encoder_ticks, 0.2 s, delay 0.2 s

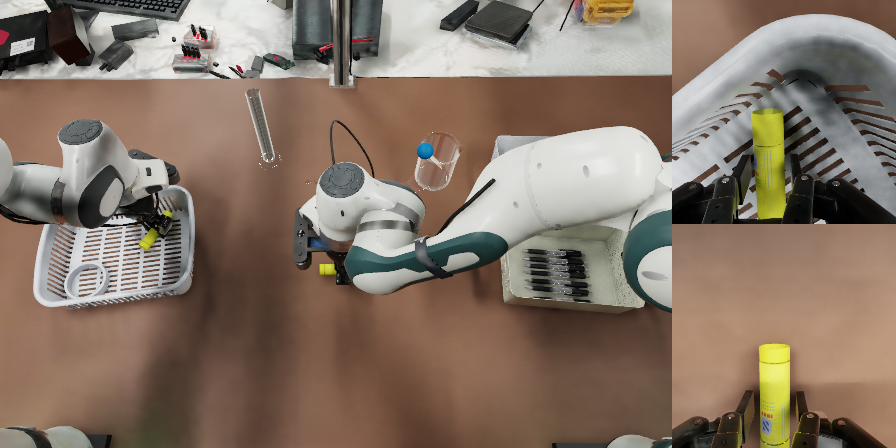R joints 27 47 29 -98 -31 136 -20, 397 5 15, 0 0 -100, 100 1 0, 38. L joints -15 21 4 -137 -1 158 16, 492 442 18, 0 1 -100, -42 -91 0, 37. Camera 8 -1 937, 48 2 -88, 2 -100 -2
2350,2581,2380,933,1695,3599,1818,38,1882,2292,2088,492,2033,3849,2228,37

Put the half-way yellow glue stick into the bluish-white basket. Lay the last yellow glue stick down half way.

2347,2573,2384,930,1699,3594,1815,0,1880,2279,2090,489,2034,3839,2228,0
